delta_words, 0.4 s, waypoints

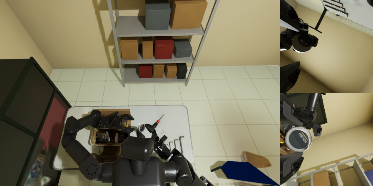R -17 1070 437, -66 -11 74, 69 30 66, 68. L -54 1074 456, 99 -8 -14, 0 -87 49, 82. Camera 1392, -2 82 57, 100 2 0

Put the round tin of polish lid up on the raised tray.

R right 39 down 16 away 15 tipnear 8 ccw 9 tipright 23 close 11 L up 1 tipaway 0
